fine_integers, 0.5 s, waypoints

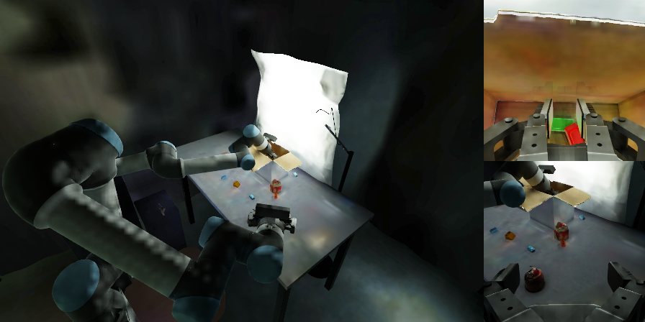R 575 -433 292, 68 61 -41, 67 -74 0, 85. L 1026 25 83, 58 -10 -81, 1 -99 12, 24. Camera 176 -805 873, 49 67 -57, 81 -59 0
57549,-43278,29190,-21988,-8436,-14231,8484,102595,2532,8317,28791,653,9225,2441

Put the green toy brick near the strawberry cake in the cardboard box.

57552,-43280,29181,-21981,-8446,-14233,8500,96977,4946,20291,28602,486,9839,2435
